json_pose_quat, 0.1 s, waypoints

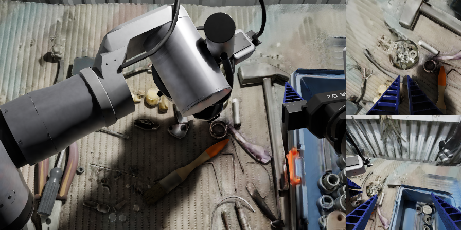R 437 -217 192, 81 13 -57, 16 -99 -1, 103. L 473 -38 63, 26 -16 -95, -82 -56 -13, 15. Camera 140 9 831, 36 -1 -93, -2 -100 0
{"right": {"position": [0.437, -0.217, 0.192], "rotation": [0.039, -0.884, -0.069, -0.460], "gripper": 0.103}, "left": {"position": [0.473, -0.038, 0.063], "rotation": [0.007, 0.869, -0.469, 0.156], "gripper": 0.015}}

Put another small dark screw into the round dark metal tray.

{"left": {"position": [0.400, 0.043, 0.063], "rotation": [0.005, 0.866, -0.494, 0.084], "gripper": 0.016}}
